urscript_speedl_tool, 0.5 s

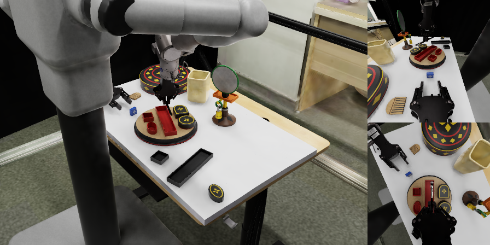R -60 676 1156, -8 94 32, 97 0 25, 7. L -228 753 1269, 73 34 -59, -62 0 -78, 46. Camera 783, 0 55 83, 100 0 0

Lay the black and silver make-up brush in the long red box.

speedl(in_tool([-0.015, -0.004, 0.044, 0.00, 0.00, 0.00]), a=5) # right
rq_move(255) # right
speedl(in_tool([0.000, 0.000, 0.000, 0.00, 0.00, 0.00]), a=5) # left
rq_move(90) # left
